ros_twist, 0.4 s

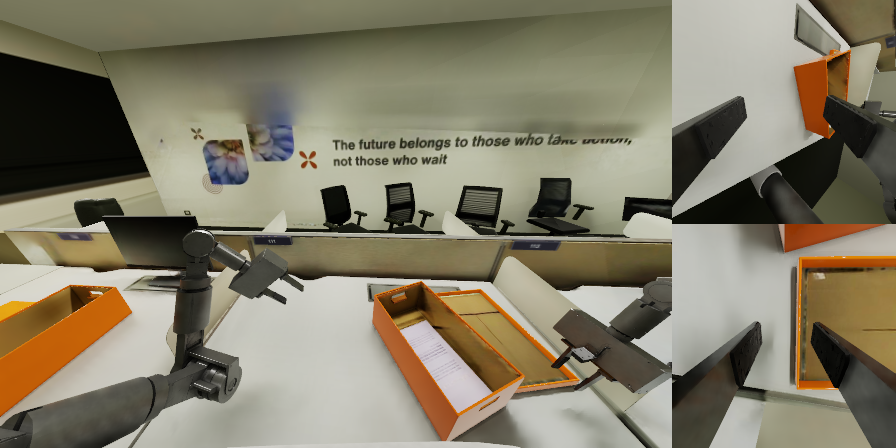R 356 -663 130, -2 26 -97, 100 7 0, 48. L 533 154 297, 14 -64 -75, 0 -76 65, 77. Base. Head 0 24. Camera 51 -2 771, 91 0 -42, -1 -100 -2

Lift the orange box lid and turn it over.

right_twist: {linear: {x: 0.000, y: 0.000, z: 0.000}, angular: {x: 0.00, y: 0.00, z: 0.00}}
right_gripper: {position: 0.048}
left_twist: {linear: {x: 0.000, y: 0.000, z: 0.000}, angular: {x: 0.00, y: 0.00, z: 0.00}}
left_gripper: {position: 0.077}
cmd_vel: {linear: {x: 0.050, y: 0.012}, angular: {z: 0.011}}
head: {pan: 0.00, tilt: 0.00}
